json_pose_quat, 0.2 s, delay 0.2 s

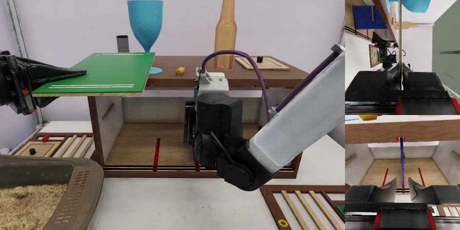R 383 -53 169, 100 1 -1, 1 -100 0, 35. L 210 164 334, 72 -69 3, -3 1 100, 6. Camera -145 6 425, 92 2 -40, 2 -100 0
{"right": {"position": [0.383, -0.053, 0.169], "rotation": [0.005, -0.710, -0.003, -0.704], "gripper": 0.035}, "left": {"position": [0.210, 0.164, 0.334], "rotation": [0.658, 0.643, 0.268, 0.285], "gripper": 0.006}}

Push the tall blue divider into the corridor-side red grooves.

{"right": {"rotation": [0.006, -0.709, -0.002, -0.706]}, "left": {"position": [0.211, 0.163, 0.330], "rotation": [0.655, 0.649, 0.270, 0.279], "gripper": 0.000}}
